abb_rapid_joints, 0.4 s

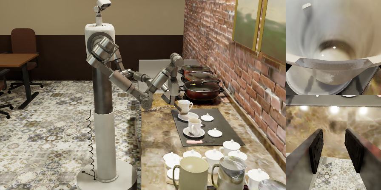R joints 140 -85 -86 -92 12 142 8, 450 -322 238, 1 12 -99, -10 -99 -12, 28. L joints -108 -105 145 -64 1 30 -8, 602 -116 100, 53 -66 -53, -79 -62 -1, 82. Torso joints 380. Base. Head -25 49. Camera -25 -2005 922, 15 93 -34, 99 -16 0
T_ROB_R: MoveAbsJ [139.9,-84.6,-85.7,-92.1,11.9,141.9,8.2], vmax, fine, tool0;
T_ROB_R: g_MoveTo 28.1;
T_ROB_L: MoveAbsJ [-108.3,-105.4,144.7,-64.5,0.7,29.6,-7.9], vmax, fine, tool0;
T_ROB_L: g_MoveTo 81.9;
Set_torso [380.2];
Set_base [0.0,0.0,0.0];
Set_head [-25.1,48.6];

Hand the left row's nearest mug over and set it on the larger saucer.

T_ROB_R: MoveAbsJ [136.0,-73.8,-78.8,-98.2,18.0,146.8,1.5], vmax, fine, tool0;
T_ROB_R: g_MoveTo 27.4;
T_ROB_L: MoveAbsJ [-114.8,-107.2,145.2,-47.6,-6.0,17.9,-6.0], vmax, fine, tool0;
T_ROB_L: g_MoveTo 40.6;
